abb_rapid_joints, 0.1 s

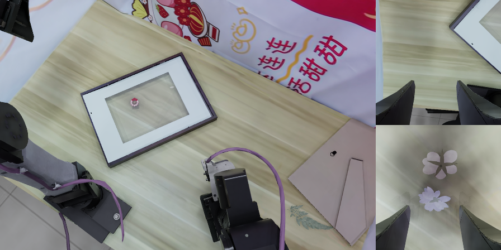R joints 46 72 37 -40 -1 -4, 141 -82 31, 16 20 -97, 77 -64 0, 49. L joints 52 97 116 -93 14 40, 204 459 270, 36 5 -93, 18 -98 1, 42. Camera 103 2 699, 26 17 -95, 55 -83 0
T_ROB_R: MoveAbsJ [46.1,72.3,37.4,-40.2,-1.1,-4.2], vmax, fine, tool0;
T_ROB_R: g_MoveTo 49.2;
T_ROB_L: MoveAbsJ [51.9,97.2,115.9,-93.0,14.5,39.9], vmax, fine, tool0;
T_ROB_L: g_MoveTo 42.0;

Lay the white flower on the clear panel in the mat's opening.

T_ROB_R: MoveAbsJ [46.7,73.0,35.7,-38.2,-0.9,-3.6], vmax, fine, tool0;
T_ROB_R: g_MoveTo 49.8;
T_ROB_L: g_MoveTo 42.5;
